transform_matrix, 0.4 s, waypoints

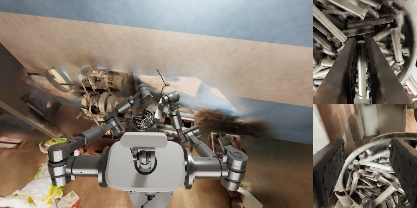R 449 -40 266, 14 16 -98, -95 29 -9, 40. L 473 66 258, -7 2 -100, 71 -70 -7, 7. Camera -126 -36 1414, 51 0 -86, 2 -100 1
right matrix: -0.270 -0.953 0.140 0.449 -0.944 0.291 0.157 -0.040 -0.190 -0.090 -0.978 0.266; gripper: 0.040
left matrix: 0.697 0.713 -0.075 0.473 0.716 -0.698 0.022 0.066 -0.036 -0.069 -0.997 0.258; gripper: 0.007

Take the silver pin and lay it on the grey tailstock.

right matrix: -0.351 -0.932 0.095 0.458 -0.916 0.363 0.172 -0.030 -0.195 -0.027 -0.980 0.262; gripper: 0.038
left matrix: 0.461 0.887 -0.034 0.484 0.885 -0.463 -0.055 0.047 -0.065 -0.005 -0.998 0.263; gripper: 0.000
